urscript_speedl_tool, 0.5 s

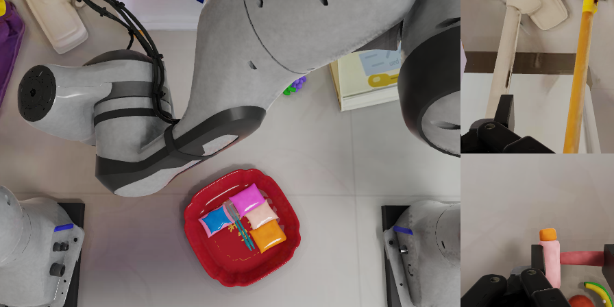R -146 803 197, 27 96 7, 21 1 -98, 46. L -447 444 367, 1 86 51, -100 2 -1, 89. Camera 860, -1 98 21, 100 1 0

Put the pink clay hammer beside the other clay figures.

speedl(in_tool([-0.001, 0.000, 0.000, -0.01, 0.00, 0.00]), a=5) # right
rq_move(237) # right
speedl(in_tool([0.000, 0.000, 0.000, 0.00, 0.00, 0.00]), a=5) # left
rq_move(0) # left
